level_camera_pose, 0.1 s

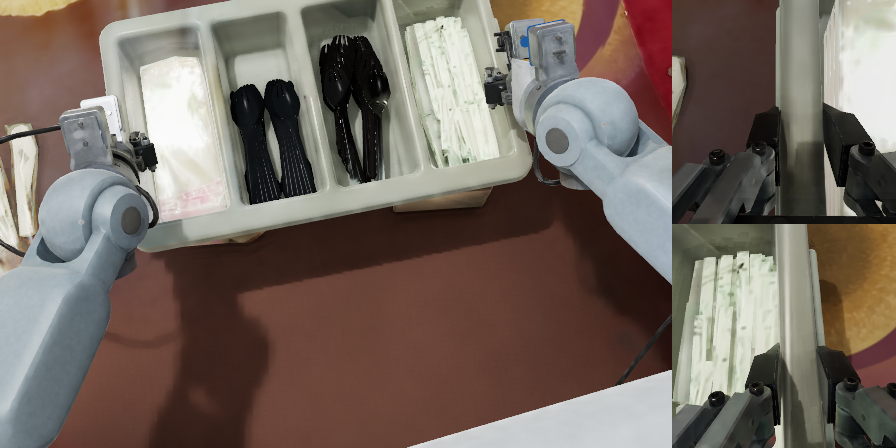R 208 1050 501, -13 80 58, 98 1 21, 21. L -266 1046 405, -12 80 59, 98 0 21, 23. Camera 1209, 0 96 27, 100 0 0
R552763375487580558598501521021 L433762351488580559598500521023

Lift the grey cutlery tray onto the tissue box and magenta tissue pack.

R552765376487580558598500521000 L433764352488580559598500520000
